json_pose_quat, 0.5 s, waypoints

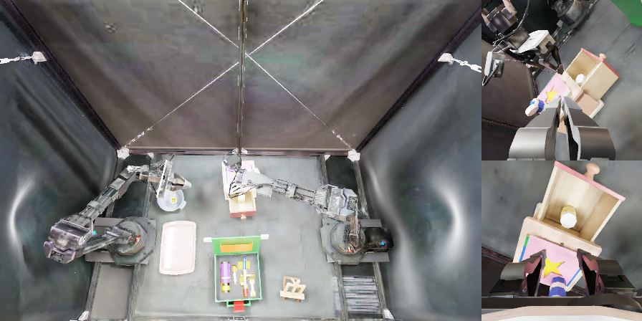R 203 -9 160, 24 7 -97, -48 87 -6, 43. L 173 202 244, -4 -94 -34, -64 29 -71, 0. Camera -204 20 1248, 43 -2 -90, 0 -100 2
{"right": {"position": [0.203, -0.009, 0.160], "rotation": [0.129, -0.252, 0.959, 0.005], "gripper": 0.043}, "left": {"position": [0.173, 0.202, 0.244], "rotation": [0.212, 0.265, -0.775, 0.534], "gripper": 0.000}}

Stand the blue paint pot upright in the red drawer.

{"right": {"position": [0.256, 0.003, 0.193], "rotation": [0.094, -0.521, 0.845, 0.078], "gripper": 0.044}, "left": {"rotation": [0.211, 0.265, -0.775, 0.533]}}
